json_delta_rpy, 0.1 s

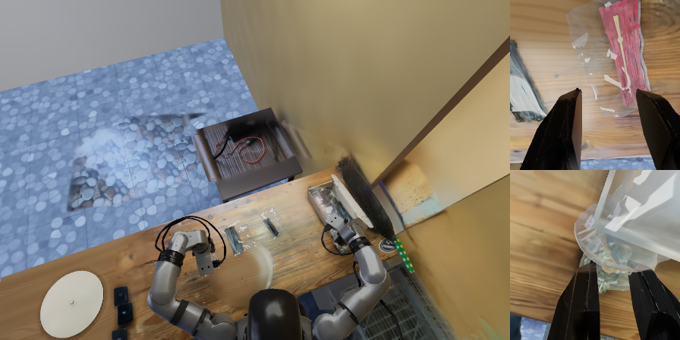R 293 -283 32, 0 0 -100, 65 -76 0, 21. L 249 228 74, -1 1 -100, -27 96 1, 40. Camera 56 47 1041, 48 0 -88, -1 -100 0

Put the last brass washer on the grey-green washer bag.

{"right": {"position": {"x": -0.8, "y": -1.4, "z": -0.2}, "rotation": {"roll": -0.2, "pitch": -0.1, "yaw": -0.2}, "grip": 0.34}}
